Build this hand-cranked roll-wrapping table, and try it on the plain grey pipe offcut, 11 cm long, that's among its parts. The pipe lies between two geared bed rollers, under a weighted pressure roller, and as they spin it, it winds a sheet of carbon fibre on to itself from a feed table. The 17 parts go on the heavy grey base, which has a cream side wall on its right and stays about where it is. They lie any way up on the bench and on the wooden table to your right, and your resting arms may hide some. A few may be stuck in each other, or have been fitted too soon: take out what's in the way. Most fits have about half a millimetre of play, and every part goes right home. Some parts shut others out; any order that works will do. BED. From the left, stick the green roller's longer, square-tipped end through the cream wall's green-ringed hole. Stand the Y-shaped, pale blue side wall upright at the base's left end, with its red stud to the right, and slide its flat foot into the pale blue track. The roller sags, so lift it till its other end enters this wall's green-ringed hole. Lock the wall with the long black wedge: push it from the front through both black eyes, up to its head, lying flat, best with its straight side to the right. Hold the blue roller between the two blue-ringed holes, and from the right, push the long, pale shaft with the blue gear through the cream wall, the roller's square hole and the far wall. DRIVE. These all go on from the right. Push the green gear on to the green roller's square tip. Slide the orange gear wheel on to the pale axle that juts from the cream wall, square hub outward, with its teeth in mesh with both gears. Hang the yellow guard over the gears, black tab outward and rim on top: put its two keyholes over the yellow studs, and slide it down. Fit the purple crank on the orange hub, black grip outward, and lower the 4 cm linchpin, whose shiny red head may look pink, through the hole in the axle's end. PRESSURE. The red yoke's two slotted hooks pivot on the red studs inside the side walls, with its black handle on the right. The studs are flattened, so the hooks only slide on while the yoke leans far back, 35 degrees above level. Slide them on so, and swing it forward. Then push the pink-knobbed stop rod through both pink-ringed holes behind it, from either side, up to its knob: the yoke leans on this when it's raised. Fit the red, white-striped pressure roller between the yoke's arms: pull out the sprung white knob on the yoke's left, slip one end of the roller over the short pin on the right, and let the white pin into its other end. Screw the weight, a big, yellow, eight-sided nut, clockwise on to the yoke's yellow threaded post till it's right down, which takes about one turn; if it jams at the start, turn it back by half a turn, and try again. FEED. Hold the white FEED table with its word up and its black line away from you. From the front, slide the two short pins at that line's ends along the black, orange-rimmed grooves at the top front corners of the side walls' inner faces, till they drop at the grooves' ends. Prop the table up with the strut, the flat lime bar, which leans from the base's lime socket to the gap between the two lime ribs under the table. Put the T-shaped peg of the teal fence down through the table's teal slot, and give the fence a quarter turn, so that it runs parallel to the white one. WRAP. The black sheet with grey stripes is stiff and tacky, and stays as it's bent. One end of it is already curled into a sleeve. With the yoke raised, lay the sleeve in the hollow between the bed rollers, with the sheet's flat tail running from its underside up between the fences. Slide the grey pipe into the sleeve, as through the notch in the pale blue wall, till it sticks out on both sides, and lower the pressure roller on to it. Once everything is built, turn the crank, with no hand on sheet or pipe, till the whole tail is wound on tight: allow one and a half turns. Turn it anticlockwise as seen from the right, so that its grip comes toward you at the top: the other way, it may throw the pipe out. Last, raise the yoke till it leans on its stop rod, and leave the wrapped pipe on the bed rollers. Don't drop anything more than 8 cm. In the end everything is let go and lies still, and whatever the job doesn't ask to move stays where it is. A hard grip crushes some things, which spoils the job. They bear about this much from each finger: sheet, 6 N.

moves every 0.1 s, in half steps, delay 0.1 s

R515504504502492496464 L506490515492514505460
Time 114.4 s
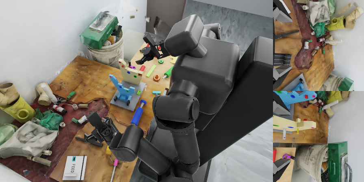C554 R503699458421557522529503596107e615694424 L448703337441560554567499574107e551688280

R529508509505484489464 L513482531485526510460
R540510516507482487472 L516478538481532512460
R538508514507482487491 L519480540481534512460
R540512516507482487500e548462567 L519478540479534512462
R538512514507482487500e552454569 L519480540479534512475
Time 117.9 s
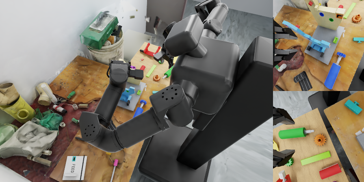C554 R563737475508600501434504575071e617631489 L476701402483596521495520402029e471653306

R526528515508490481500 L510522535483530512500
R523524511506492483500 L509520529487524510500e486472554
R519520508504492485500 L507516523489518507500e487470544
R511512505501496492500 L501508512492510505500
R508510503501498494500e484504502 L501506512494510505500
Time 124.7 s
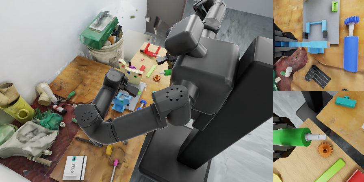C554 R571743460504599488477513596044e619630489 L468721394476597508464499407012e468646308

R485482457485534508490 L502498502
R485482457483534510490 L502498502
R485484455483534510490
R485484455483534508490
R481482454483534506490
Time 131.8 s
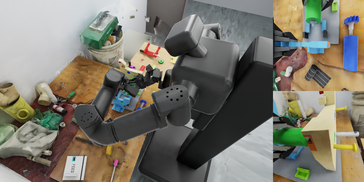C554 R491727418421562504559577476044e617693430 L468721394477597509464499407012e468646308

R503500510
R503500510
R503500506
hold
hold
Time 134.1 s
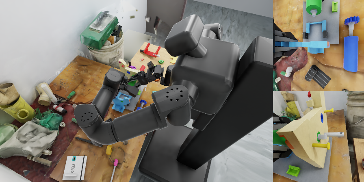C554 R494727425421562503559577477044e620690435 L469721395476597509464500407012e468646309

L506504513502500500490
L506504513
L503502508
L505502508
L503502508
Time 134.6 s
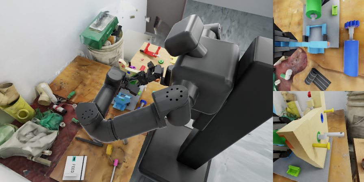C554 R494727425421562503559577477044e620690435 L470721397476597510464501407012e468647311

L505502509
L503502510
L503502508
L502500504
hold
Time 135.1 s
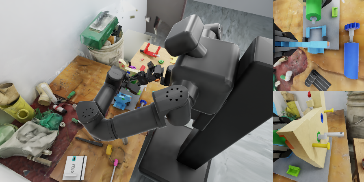C554 R494727425421562503559577477044e620690435 L470721399476597510464501407012e468647313

hold
L505502511
L510502519
L510502521
L508502515
L506502513
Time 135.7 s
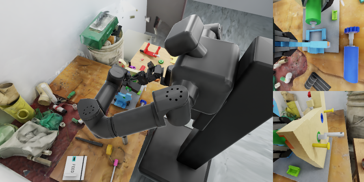C554 R494727425421562503559577477044e620690435 L472721403476597510463501407012e468648316

L503502508
L503500508
L503500510
L505500508
L503502506
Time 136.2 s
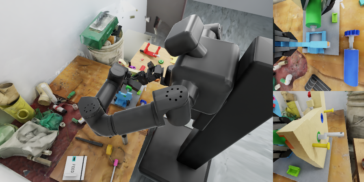C554 R494727425421562503559577477044e620690435 L472721405476597510463501407012e468648318

L503502508
L503500506
L502500504
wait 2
L506500513
L509498523
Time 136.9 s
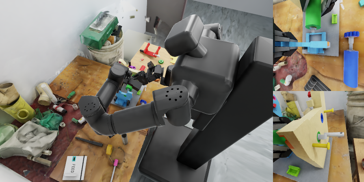C554 R494727425421562503559577477044e620690435 L473721406476597509464500407012e468648320

L509498525
L506498519
L506498515
L506498513
L506498513
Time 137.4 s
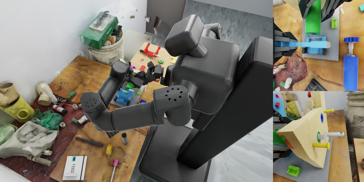C554 R494727425421562503559577477044e620690435 L475721410476597509464500407012e468649324

L506498513
L505498511
L505498511
L503498510
L503498506
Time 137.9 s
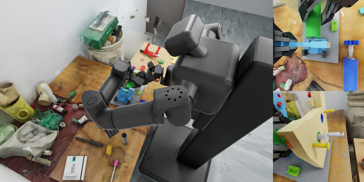C554 R494727425421562503559577477044e620690435 L476721412476597509464500407012e469649326

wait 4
L500498504
L503498508
L503498510
L503498510
L503498510
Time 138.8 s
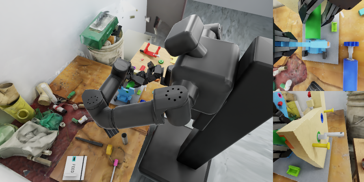C554 R494727425421562503559577477044e620690435 L476721413476597509464500407012e469649327

L503498510
L503498508
L503498508
L503498506
L500498504
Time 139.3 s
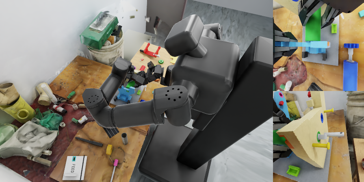C554 R494727425421562503559577477044e620690435 L476721415476597509464500407012e469650329

L500498504
L500498504
L500498504
L500498504
L500498504
L500498504
L500498504
L500498504
L500498504
L500498504
L500498504
R500500500500500500514 L500498504500502500514
R500500500500500500512 L500498504500502500512
R500500500500500500510 L500498502500500500509
R501502490 L499504494
R501502492 L499504492
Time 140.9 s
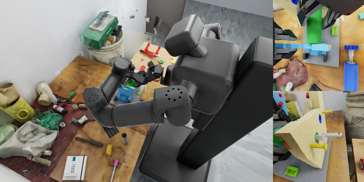C554 R494727426421561504559577477054e620690435 L477720416477597510463501407023e469649329

R499502494 L499504492
R500502496 L499504494
L500504496
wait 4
R530474499 L506476497
R560448499502498502500 L511452495
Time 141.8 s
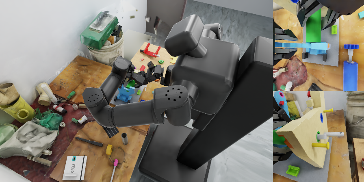C554 R495725425421561503559577477054e623688438 L477720414477597508464499407023e469649329

R559430505511488509510 L514438498504498500500
R543424509520480514510 L515438494504494498500
R528422515522478516507 L517450488504488496540
R522428514522476516500 L517462486505482493540
R513454511515484510500e522460536 L513478489504488496536
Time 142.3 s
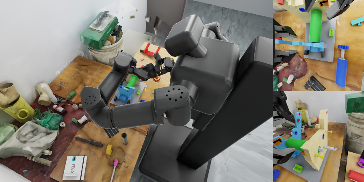C554 R505707427414551499551586498064e634675450 L481707412479597508472502404054e468646326

R511462511515484512500e520458534 L513484489502486496517e495482492
R510452515522480516500 L514480484503480494507e493480489
R510454517526474515500 L514476480505480493500
R508460517526474517500 L516478478503478492500
R508470519528474515500 L516478480503478492500
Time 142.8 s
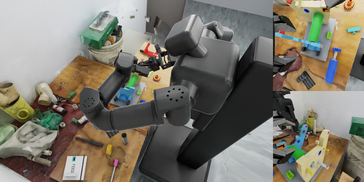C554 R507695430409539490536590523064e636660465 L484703407484598506490505401070e467644322

R508474517528474515500 L518478482505478491500e494482487
R504476518526474515500e486426552 L518480480505478491500e492476487
R504484520528476513500e486434540 L514478478503480494500
R504486522528476513500 L516484478503480492500
R504488518528474513500 L516484480503478492500
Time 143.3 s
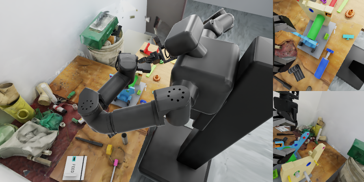C554 R508689435407529476514585550064e634643477 L488698401490599507510508401070e466642318

R502492520528474513500 L516490480503478492500e497484490
R498492522528476515500 L516492480505478491500e495478491
R497490527528478515500 L512494479503478494500
R499490524526478515500 L514496478503478494500
R499490524526476515500 L516504478503478492500
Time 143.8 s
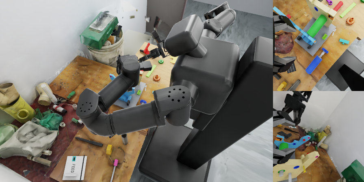C554 R508686439411524461489571570064e633637479 L492697395496600507532508406070e466641315

R499492524528476515500 L516506478503480492500
R497492527528476517500 L514512478505478493500e502506486
R496492523526476515500 L514516478505478493500e502508486
R494494523528476515500 L513522474503478492500
R494494523528476515500 L513528474503478492500
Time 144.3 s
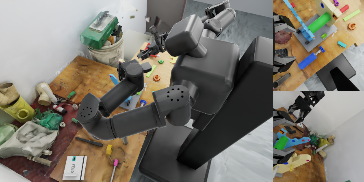C554 R508684444418523447463549578064e631636481 L495701389501599510551508415070e468645311

R495496525526476515500e483500512 L513534474503478492500
R495496525526476517500e481500512 L513538476503478492500
R495500525528476517500 L513540476503478492500
R497504525528476515500 L513540476503478492500
R497510525526476513500 L513540474503476492500
